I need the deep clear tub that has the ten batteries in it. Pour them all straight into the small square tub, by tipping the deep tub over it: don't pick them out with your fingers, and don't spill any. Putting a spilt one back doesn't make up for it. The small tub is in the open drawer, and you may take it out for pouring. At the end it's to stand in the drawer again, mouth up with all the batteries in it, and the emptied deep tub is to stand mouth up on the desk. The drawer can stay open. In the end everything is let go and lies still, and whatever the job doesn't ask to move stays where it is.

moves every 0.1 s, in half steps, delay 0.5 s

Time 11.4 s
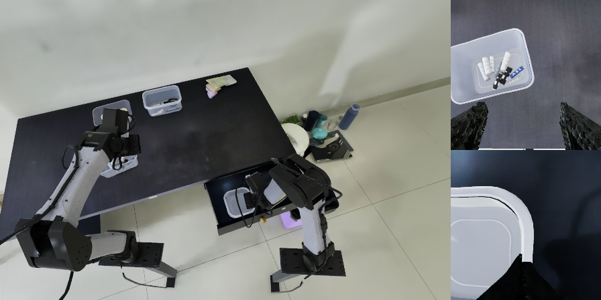C559 R525758343478592531595513529002 L410681365474582551595514526057

R500434497 L482536543522482506500
R497408500 L484520536519486506500
R495392504 L485512531518490504500
R498392501 L486504522515492504500
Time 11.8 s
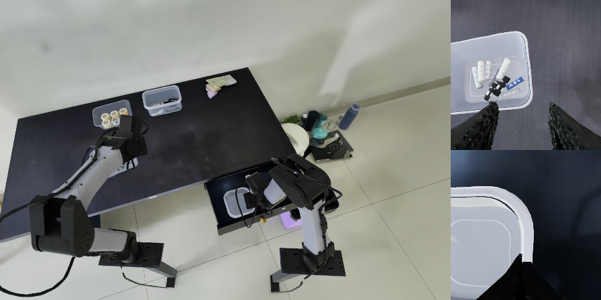C559 R525758343478592531595513529002 L408694370464578551591517538039

R499396498 L487500512511492505500
R498392501 L490494510509494506500
R498418501 L489494508508494504500
R500420500 L489496505506492505500
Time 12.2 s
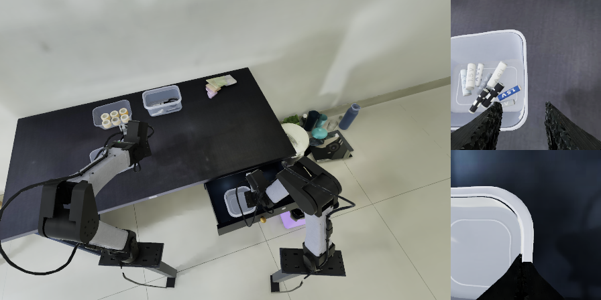C559 R525748342478592531595513529002 L407702375461575554589516542039

R503426498 L490498503504494505500
R500418503 L491498501504494505500
R494414509505498504499 L493500500
R496424508505498504499 L496500501
